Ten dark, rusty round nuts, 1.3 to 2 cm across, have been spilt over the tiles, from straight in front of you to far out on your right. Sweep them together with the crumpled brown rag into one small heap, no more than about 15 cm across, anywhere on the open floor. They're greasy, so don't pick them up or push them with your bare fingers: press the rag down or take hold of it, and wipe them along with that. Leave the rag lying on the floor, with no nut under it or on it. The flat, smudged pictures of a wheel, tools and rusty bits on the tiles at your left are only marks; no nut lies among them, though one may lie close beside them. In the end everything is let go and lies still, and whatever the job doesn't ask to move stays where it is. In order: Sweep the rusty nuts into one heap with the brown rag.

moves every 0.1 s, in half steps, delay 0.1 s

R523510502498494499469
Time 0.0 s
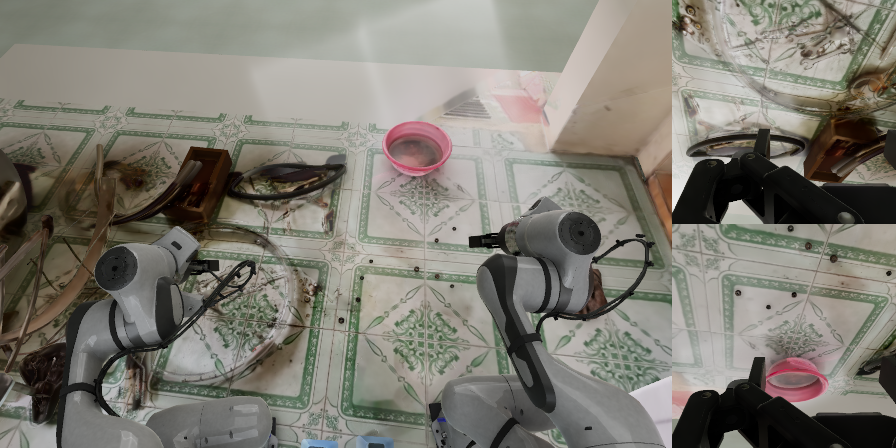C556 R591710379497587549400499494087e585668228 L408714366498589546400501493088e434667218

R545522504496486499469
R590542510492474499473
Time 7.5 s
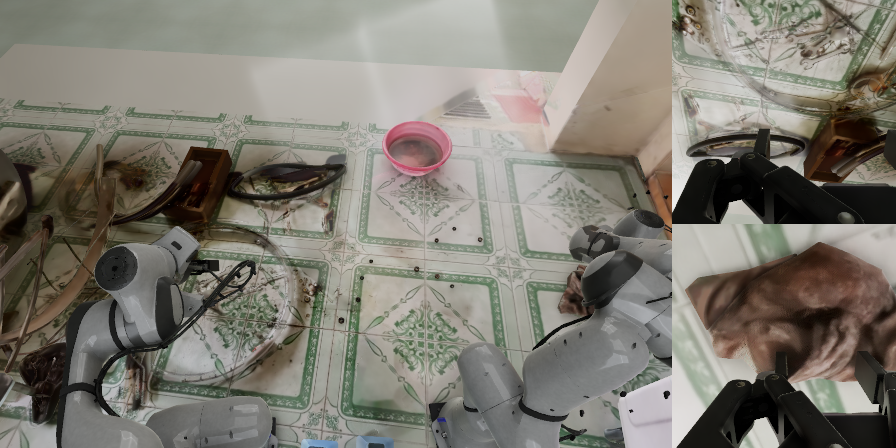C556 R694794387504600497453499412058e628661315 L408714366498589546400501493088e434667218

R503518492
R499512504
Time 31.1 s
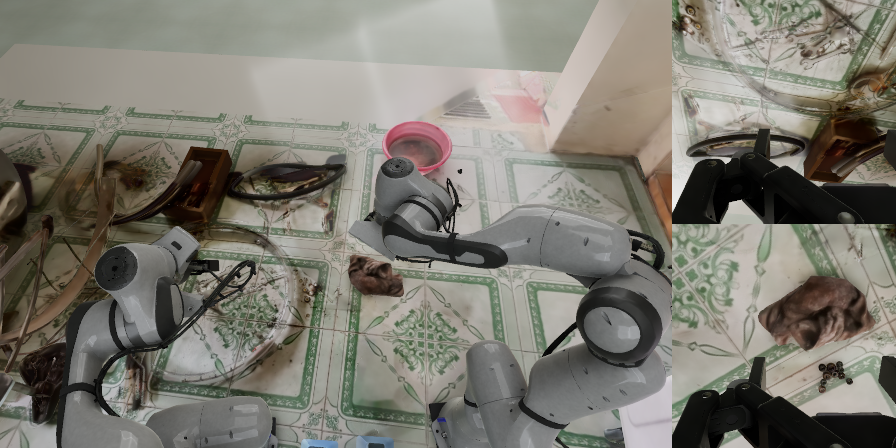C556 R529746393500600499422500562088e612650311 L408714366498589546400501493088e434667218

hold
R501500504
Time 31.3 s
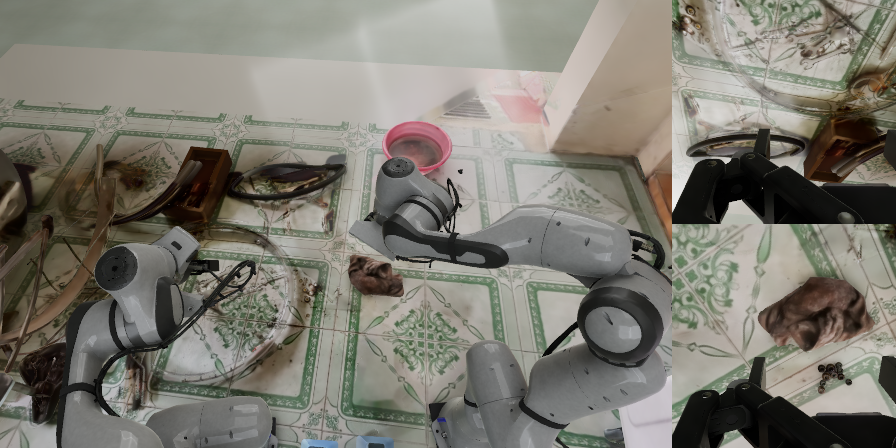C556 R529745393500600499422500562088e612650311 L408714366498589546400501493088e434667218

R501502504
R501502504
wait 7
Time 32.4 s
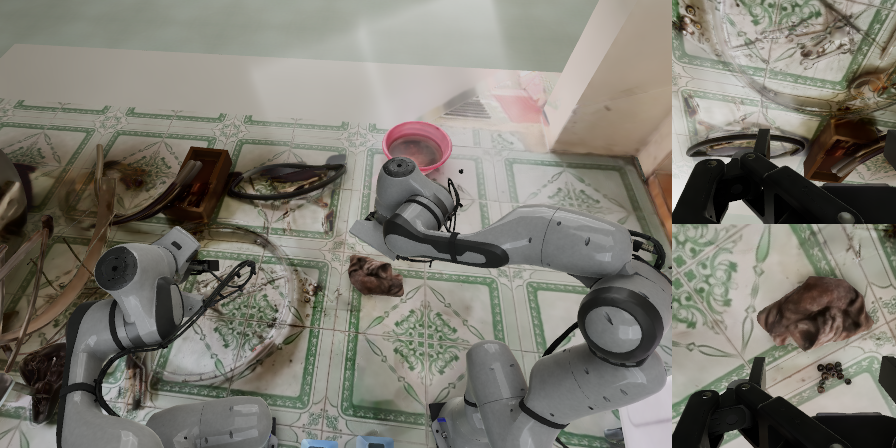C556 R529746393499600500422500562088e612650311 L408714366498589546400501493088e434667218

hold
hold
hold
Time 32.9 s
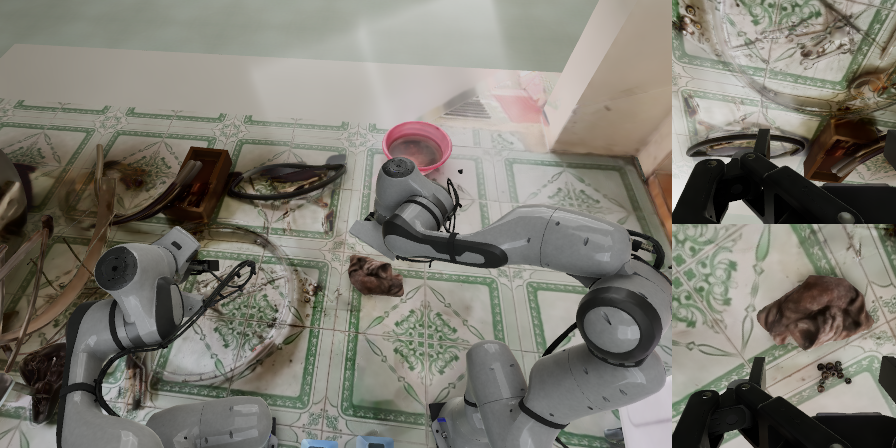C556 R529746394500600500422500562088e612650311 L408714366498589546400501493088e434667218

hold
hold
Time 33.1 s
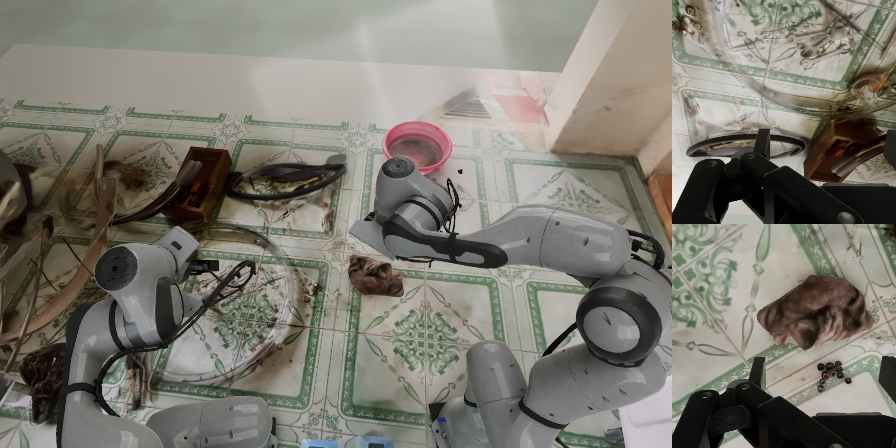C556 R529746394500600500422500562088e612650311 L408714366498589546400501493088e434667218

hold
hold
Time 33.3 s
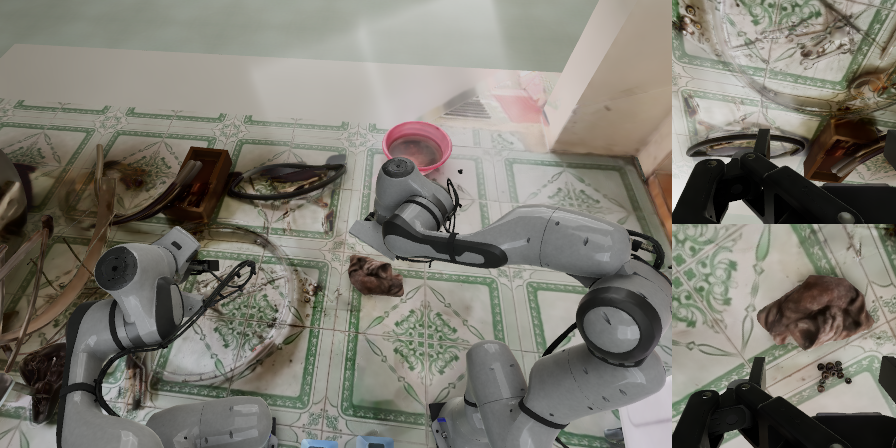C556 R529746394500600500422500562088e612650311 L408714366498589546400501493088e434667218

hold
hold
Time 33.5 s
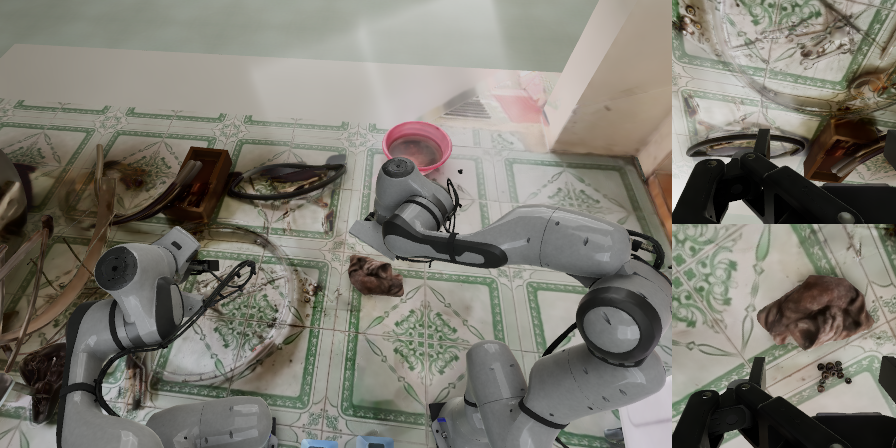C556 R529746394500600500422500562088e612650311 L408714366498589546400501493088e434667218

hold
hold
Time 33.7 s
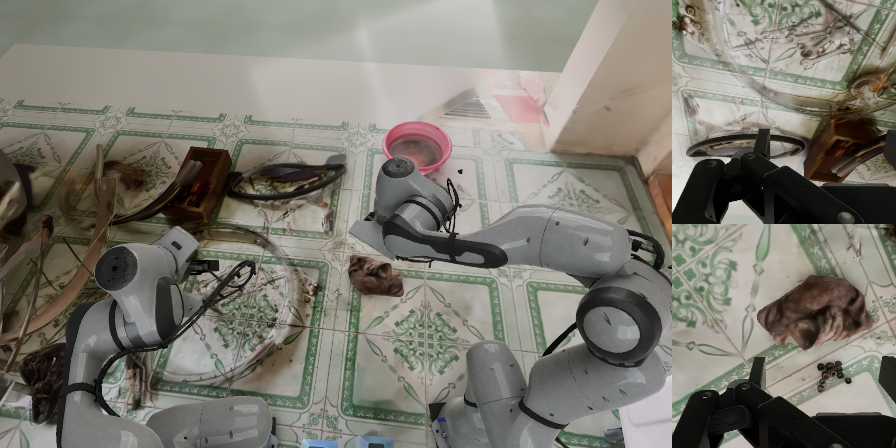C556 R529746394500600500422500562088e612650311 L408714366498589546400501493088e434667218

hold
hold
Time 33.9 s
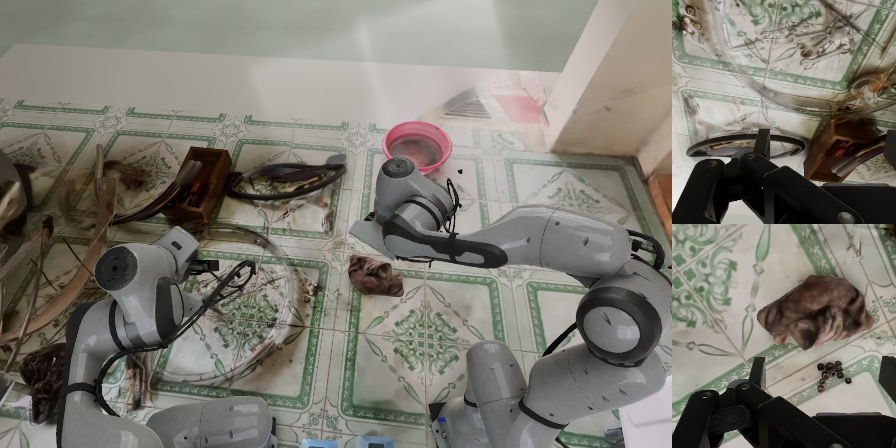C556 R529746394500600500422500562088e612650311 L408714366498589546400501493088e434667218

done
